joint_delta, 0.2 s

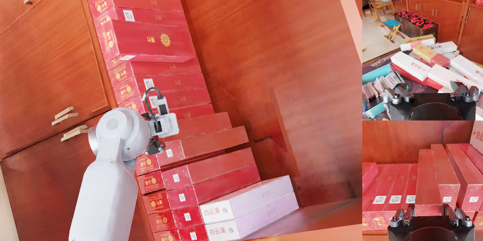R joints -68 35 46 91 84 -20 63, 420 -780 409, 31 -80 -51, -93 -36 0, 47. L joints 120 -71 -71 -137 -27 30 29, 299 323 378, 78 -23 -58, -27 -96 1, 90. Camera 18 -19 1227, 36 -66 -65, -2 -71 71

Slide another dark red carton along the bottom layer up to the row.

R499498502500498501500455
